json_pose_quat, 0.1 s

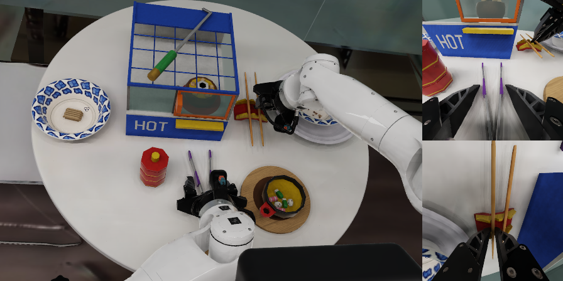R 597 -226 33, 33 24 -91, 9 95 29, 3. L 410 -60 10, 85 1 -53, 1 -100 0, 49. Camera 5 141 856, 50 -23 -83, -13 -97 19
{"right": {"position": [0.597, -0.226, 0.033], "rotation": [0.158, 0.070, 0.975, 0.136], "gripper": 0.003}, "left": {"position": [0.410, -0.060, 0.010], "rotation": [0.003, -0.875, -0.006, -0.485], "gripper": 0.049}}

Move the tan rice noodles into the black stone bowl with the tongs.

{"right": {"gripper": 0.000}, "left": {"position": [0.411, -0.060, 0.010], "rotation": [0.003, -0.875, -0.006, -0.484]}}
